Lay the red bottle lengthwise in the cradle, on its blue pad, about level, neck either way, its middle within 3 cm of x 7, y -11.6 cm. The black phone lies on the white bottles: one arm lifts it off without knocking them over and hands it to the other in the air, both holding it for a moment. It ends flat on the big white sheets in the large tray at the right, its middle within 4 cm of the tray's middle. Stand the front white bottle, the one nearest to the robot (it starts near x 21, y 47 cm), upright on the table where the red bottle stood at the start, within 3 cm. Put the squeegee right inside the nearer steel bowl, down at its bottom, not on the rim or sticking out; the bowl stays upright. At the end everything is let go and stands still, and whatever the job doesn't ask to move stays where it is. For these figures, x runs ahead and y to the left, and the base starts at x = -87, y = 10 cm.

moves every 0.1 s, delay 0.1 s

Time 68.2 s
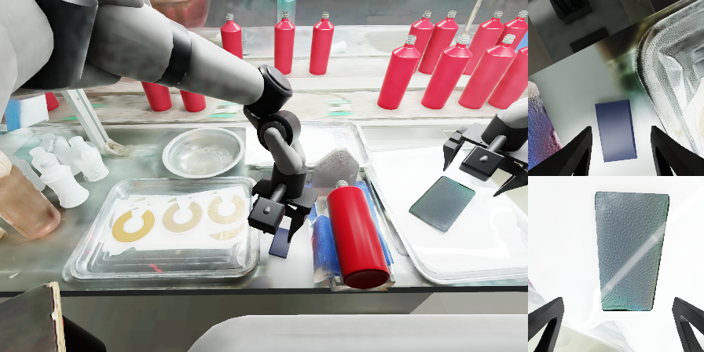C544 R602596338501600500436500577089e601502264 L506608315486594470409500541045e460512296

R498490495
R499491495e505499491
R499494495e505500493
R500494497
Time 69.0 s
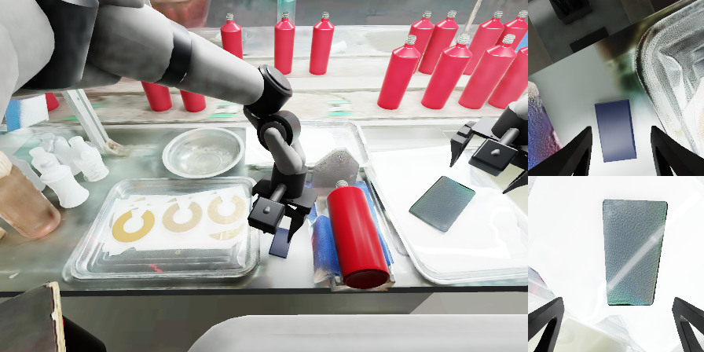C544 R602591336500600500436500577089e602500260 L506608315486594470409500541045e460512296

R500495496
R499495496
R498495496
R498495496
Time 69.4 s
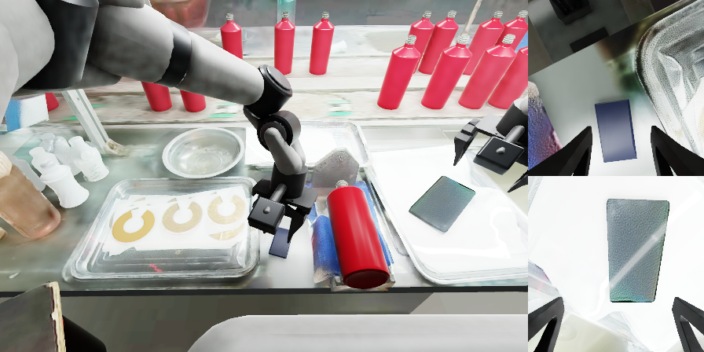C544 R602589335501600500436500577089e602500258 L506608315486594470409500541045e460512296

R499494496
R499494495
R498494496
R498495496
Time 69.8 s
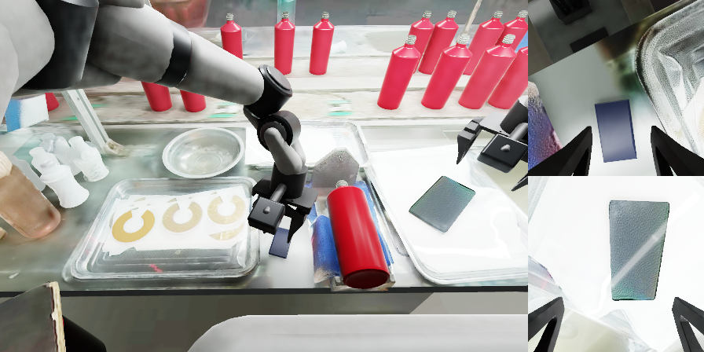C544 R602588334501600500436500577089e602499257 L506608315486594470409500541045e460512296

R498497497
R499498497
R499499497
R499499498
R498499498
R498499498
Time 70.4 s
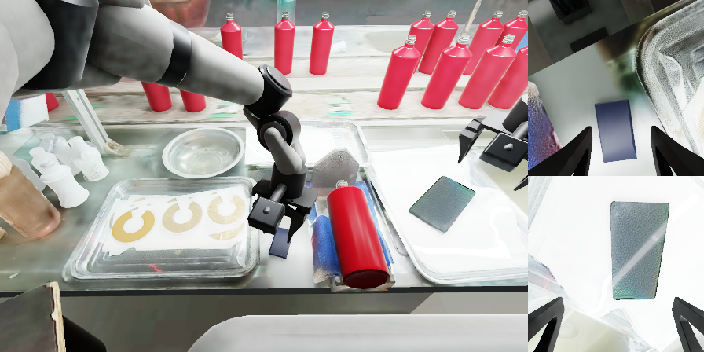C544 R602587334500600500436500577089e602499256 L506608315486594470409500541045e460512296

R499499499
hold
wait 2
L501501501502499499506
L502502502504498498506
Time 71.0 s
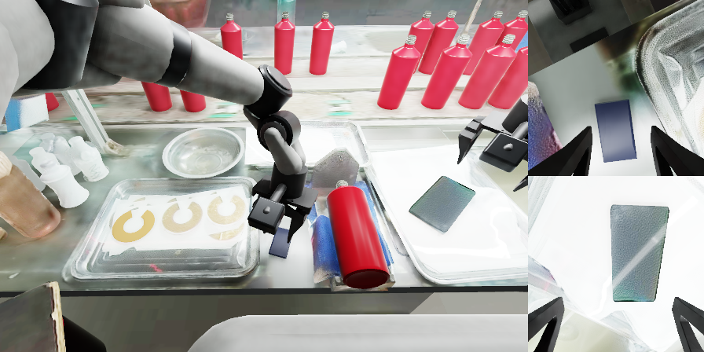C544 R602587334500600499436500577089e602499256 L506608315486594470409500541046e460512296

L502503502505498498500
L502502503504498497500
L503501502503498498500
L503501502503498497500
